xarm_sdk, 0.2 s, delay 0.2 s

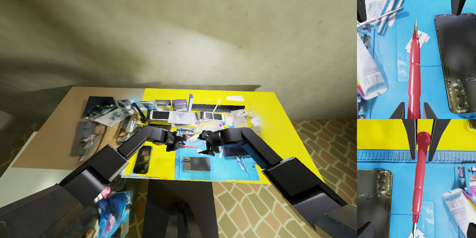R 383 -95 110, 0 67 -75, 100 -1 -2, 78. L 387 -6 85, -8 -73 -67, -99 10 1, 15. Base. Camera 218 24 677, 50 0 -87, 0 -100 1
right.set_servo_cartesian([382.7, -95.4, 109.9, -178.7, -41.7, 88.3])
right.set_gripper_position(663)
left.set_servo_cartesian([386.7, -5.9, 85.0, 179.5, -47.6, -95.6])
left.set_gripper_position(130)
base.move(0.0, 0.0, 0.0)

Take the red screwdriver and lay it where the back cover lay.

right.set_servo_cartesian([383.4, -105.2, 116.7, -178.1, -42.0, 87.9])
right.set_gripper_position(850)
left.set_servo_cartesian([393.5, 40.3, 80.8, 179.9, -49.0, -102.3])
left.set_gripper_position(75)
